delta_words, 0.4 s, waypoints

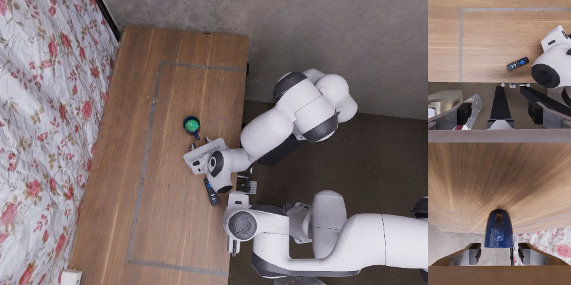R -66 1146 299, -39 44 81, -90 0 -43, 52. L 68 941 -42, -1 100 0, 10 0 100, 78. Camera 1252, 0 97 25, 100 0 0

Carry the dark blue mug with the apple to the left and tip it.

R left 9 down 19 away 21 tipnear 1 close 1 L open 1
